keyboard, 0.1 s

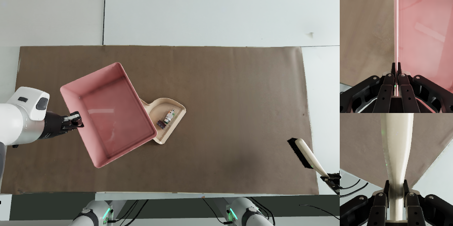R 652 613 -198, 7 98 -16, 86 2 51, 21. L -322 512 16, 9 100 2, 87 -9 48, 5. Camera 756, 0 99 12, 100 0 0

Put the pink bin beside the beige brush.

R> x21 L> d26 f1 s6 x5
